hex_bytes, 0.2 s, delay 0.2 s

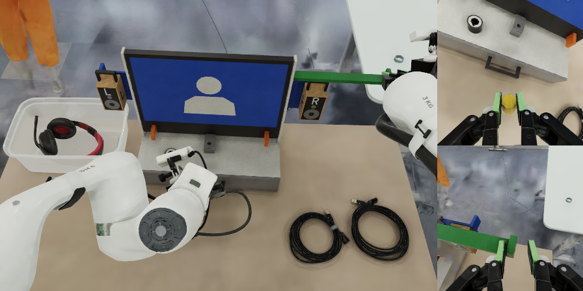R 417 670 678, -15 58 80, 98 0 18, 30. L -42 831 450, 12 78 62, 93 -31 20, 20. Camera 1009, 0 82 58, 100 0 0

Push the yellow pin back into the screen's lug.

800800800800800800A528FB8438F48068E18FCFFE
